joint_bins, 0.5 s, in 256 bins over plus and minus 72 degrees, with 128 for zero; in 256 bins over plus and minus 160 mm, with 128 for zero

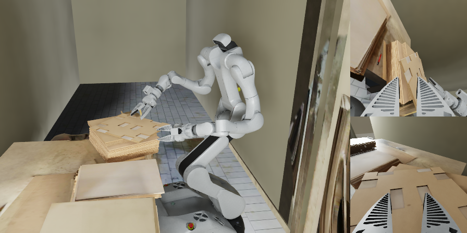R joints -96 -26 19 -142 16 -58 32, 352 -224 202, 74 39 -55, 48 -88 2, 85. L joints 89 11 -28 -118 -89 77 3, 300 113 196, 59 -75 -31, -8 -43 90, 45. Base. Camera 789 1705 912, -32 -88 -34, -94 34 0

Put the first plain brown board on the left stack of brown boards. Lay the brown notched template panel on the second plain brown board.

142 116 121 145 129 130 137 175 120 133 143 150 112 122 135 68 128 128 128
